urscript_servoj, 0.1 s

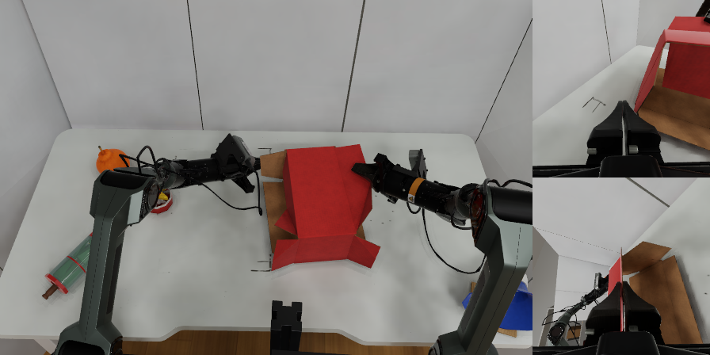R joints -9 112 -50 -71 -60 106, 435 -188 159, 62 74 -27, 3 -37 -93, 3. L joints -9 145 -90 73 -49 -43, 526 40 64, 45 -82 -35, -88 -48 1, 0. Camera -235 9 980, 62 1 -79, 2 -100 0
servoj([-0.1651, 1.9516, -0.8787, -1.2434, -1.0468, 1.8417]) # right
rq_move(248) # right
servoj([-0.1563, 2.5273, -1.5769, 1.2807, -0.8489, -0.7472]) # left
rq_move(255) # left

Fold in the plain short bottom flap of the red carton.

rq_move(255) # right
servoj([-0.1766, 2.5003, -1.4888, 1.1896, -0.8546, -0.6446]) # left
